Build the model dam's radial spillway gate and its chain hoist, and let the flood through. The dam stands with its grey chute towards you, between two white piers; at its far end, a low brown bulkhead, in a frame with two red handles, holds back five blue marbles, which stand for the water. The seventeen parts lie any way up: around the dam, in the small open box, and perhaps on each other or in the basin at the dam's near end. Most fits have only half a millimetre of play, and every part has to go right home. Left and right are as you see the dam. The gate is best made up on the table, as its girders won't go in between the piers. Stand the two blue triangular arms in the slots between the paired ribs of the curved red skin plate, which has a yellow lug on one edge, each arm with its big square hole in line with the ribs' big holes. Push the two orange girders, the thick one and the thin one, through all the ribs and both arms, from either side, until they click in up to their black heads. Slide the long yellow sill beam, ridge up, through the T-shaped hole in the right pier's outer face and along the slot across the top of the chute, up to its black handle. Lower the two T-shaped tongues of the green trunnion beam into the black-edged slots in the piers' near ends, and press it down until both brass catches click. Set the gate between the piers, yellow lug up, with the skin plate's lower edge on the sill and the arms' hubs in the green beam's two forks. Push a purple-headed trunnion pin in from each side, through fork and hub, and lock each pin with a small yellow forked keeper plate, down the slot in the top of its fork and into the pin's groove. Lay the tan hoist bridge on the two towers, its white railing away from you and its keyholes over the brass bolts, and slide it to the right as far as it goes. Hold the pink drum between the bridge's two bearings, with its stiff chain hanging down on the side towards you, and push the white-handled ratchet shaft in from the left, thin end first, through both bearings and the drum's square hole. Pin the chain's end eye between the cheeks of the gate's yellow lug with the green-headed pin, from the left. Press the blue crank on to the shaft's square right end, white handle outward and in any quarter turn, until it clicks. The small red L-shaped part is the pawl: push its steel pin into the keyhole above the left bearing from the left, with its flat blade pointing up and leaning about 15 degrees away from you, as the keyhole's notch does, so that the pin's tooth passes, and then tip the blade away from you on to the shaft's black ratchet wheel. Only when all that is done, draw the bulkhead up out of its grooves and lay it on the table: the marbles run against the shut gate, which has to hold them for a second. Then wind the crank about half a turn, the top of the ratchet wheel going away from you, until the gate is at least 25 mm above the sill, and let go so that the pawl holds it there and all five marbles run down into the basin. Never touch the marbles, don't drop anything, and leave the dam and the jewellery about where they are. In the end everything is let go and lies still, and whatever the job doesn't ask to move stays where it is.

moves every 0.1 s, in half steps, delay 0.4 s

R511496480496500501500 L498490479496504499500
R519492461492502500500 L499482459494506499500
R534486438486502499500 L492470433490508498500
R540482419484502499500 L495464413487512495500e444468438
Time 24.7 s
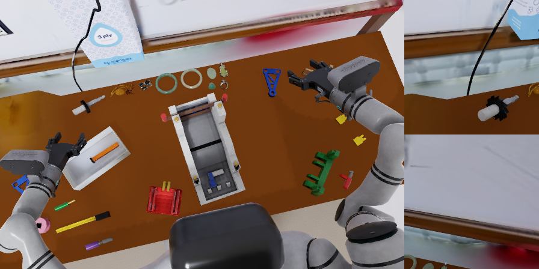C576 R571686342463559572589500546064e592674247 L410718304503560580600499497064e443677200

R555478401480504498500 L488454395486516497500e434456428
R558478388476504497500 L490452379482518496500
R562476385477504495500 L489448375482518496500
R561476382477502495500e589434432 L493446375483520494500
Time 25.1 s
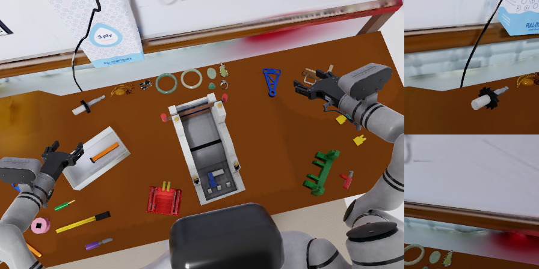C576 R575684332463564568589505544064e597672245 L411713295509564576600496491064e438674195

R561476382474504496500e586424415 L493446375483520494500
R565474381474506496500 L491446375483518494500
R560476386477504495500 L492448379483518494500
R555478389477506495500e534424411 L493450384483518494500
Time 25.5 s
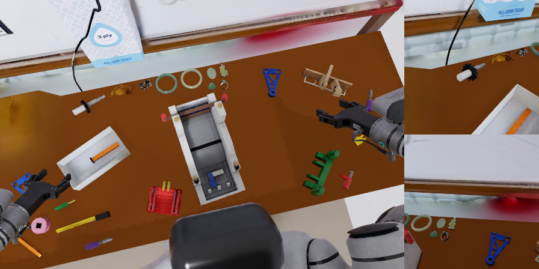C576 R586679309465574557591512540064e610664238 L410702271521571567597491479064e426664181

R548480402479506495500e523424407 L494454398485516495500
R546482412480506496500 L495460411487514495500
R538484429484504499500 L496466425491510496500e489432467
R530488439488504499500e496450444 L497470438491508496500e493432466
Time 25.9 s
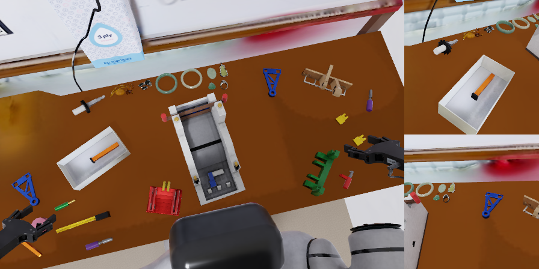C576 R598674286468583545592517534064e623650223 L408691246534577555593483467064e418651172

R522490456492502498500e492452443 L497480450492506498500
R518492465492504498500 L498484463494506499500
R510496484 L498492479
R503498495e498488489 L499496494e500480492
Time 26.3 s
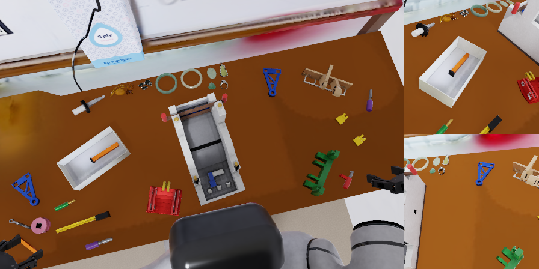C576 R606670269471589535594519529064e625639210 L408684229541579545589477460064e414639166

Re500490492 Le502484492
hold
hold
hold
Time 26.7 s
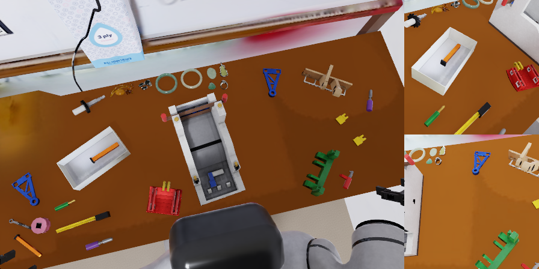C576 R609669263472590532594520527064e624633203 L407681223543580541587475458064e414633164

L497522505495506505460
L493544513489514512460
L489570524485528521470
L485586530484538527489e468508542
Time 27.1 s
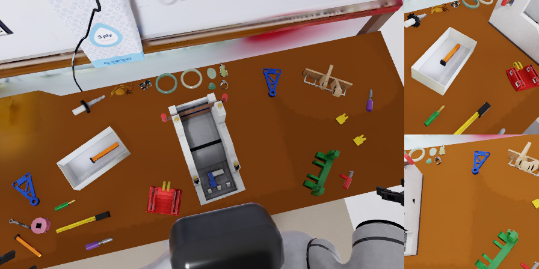C576 R609669263472591532594520527064e624632202 L407681223543580541587475458064e414631164

L482600537484550533500e468516552
L477608538487558540500
L481598541494558538500
L484588537497554532500
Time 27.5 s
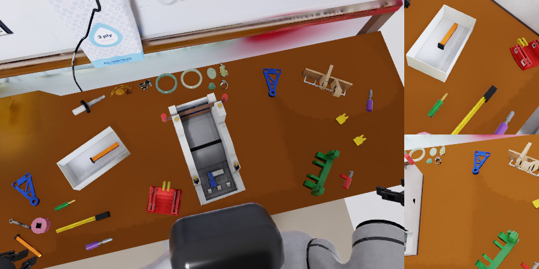C576 R609669263472590532594520527064e624632202 L406692225539588527583479448024e410634168

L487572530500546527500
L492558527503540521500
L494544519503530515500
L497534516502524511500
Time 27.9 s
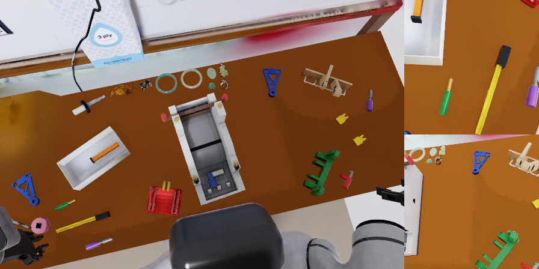C576 R609669263472590532594520527064e624632202 L402714232521598507559493420022e406639178

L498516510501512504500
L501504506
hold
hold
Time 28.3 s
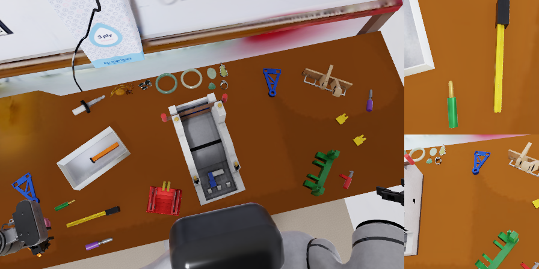C576 R609669263472590532594520527064e624632202 L399725236508600503536500407022e406644182

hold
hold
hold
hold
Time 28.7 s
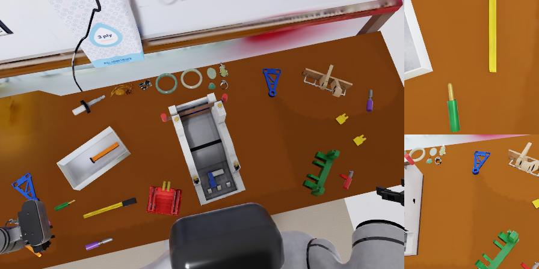C576 R609669263472590532594520527064e624632202 L399726236507600503533501406022e407644183

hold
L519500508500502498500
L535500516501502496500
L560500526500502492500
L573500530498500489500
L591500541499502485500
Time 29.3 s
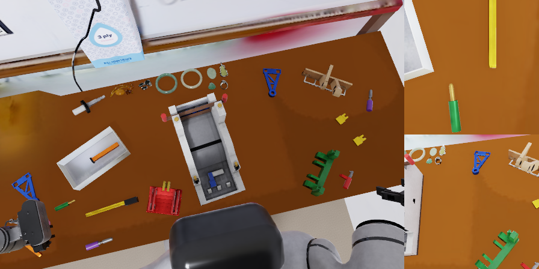C576 R609669263472590532594520527064e624632202 L400726237507600504533501406022e407645183

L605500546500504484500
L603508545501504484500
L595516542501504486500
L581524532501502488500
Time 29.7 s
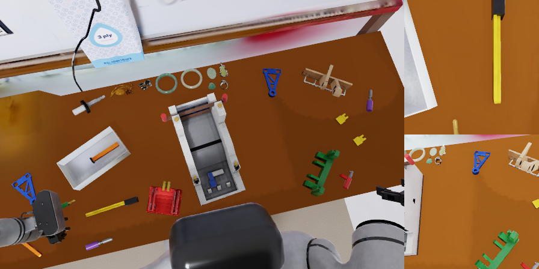C576 R609669263472590532594520527064e624632202 L412726243513599504534499406022e407648188

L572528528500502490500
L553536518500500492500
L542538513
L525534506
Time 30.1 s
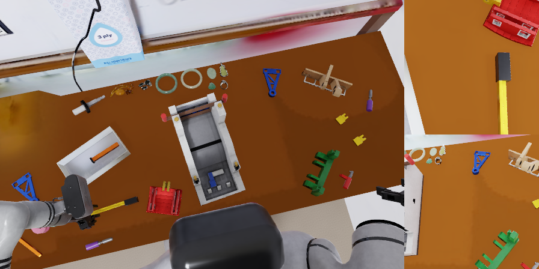C576 R609669263472590532594520527064e624632202 L432729252524597504532496405022e409655196

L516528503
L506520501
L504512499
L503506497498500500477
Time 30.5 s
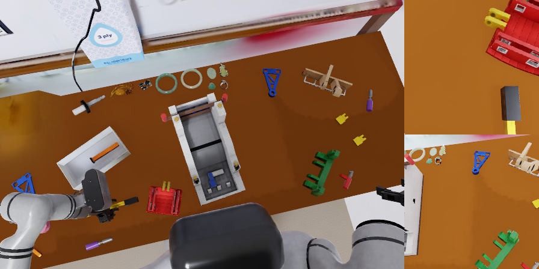C576 R609669263472590532594520527064e624632202 L441735255528596504532495405022e413660200

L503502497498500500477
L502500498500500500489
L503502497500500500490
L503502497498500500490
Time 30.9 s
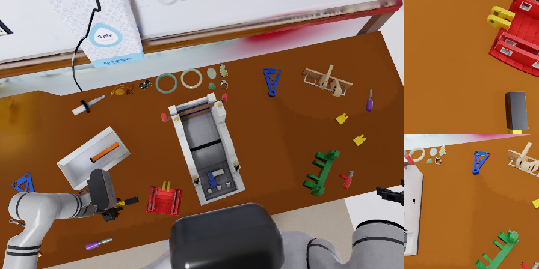C576 R609669263472590532594520527064e624632202 L443739256528596504532495405017e415662200

L500500498498500500490
hold
hold
hold
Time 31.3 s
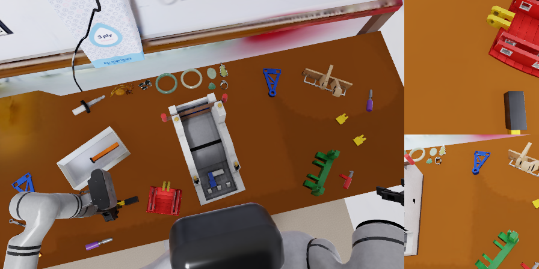C576 R609669263472590532594520527064e624632202 L443739256528596504532495405010e415662200

hold
R480508506500484498471 L500486498
R463516510501468494471 L500470498
R436522519504448493481e514492521 L526456510498486491490
R421528524506434493500e519486533 L550452513495470485490
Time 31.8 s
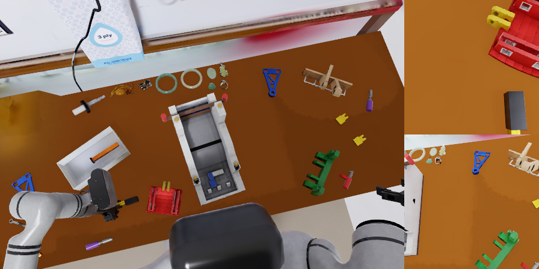C576 R609669263472590532594520527064e624632202 L443739256528596504532494405010e415662200

R406534528508422493500 L578450517489460477490
R394538534511412494500 L593450516484452472490
R389540537516408500500 L602446519480452469490
R389540539518408504500e507524625 L605446517474452468490
